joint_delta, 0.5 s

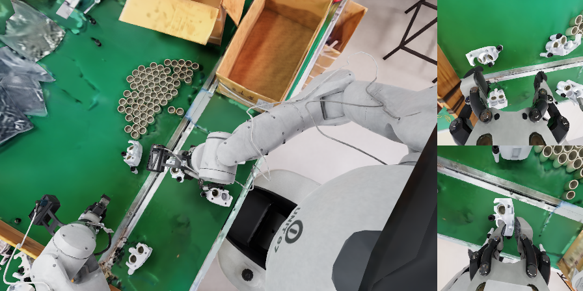R joints -53 -67 28 -106 -63 41 77, 382 -18 114, 41 17 -89, 38 -92 0, 16. L joints 43 -53 -43 -84 28 25 -66, 509 230 131, 32 -15 -93, -6 -99 14, 95. Camera 239 22 926, 11 -17 -98, -85 -53 0

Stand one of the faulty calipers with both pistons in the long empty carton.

R507513507477500501517484 L500500500500500500500499
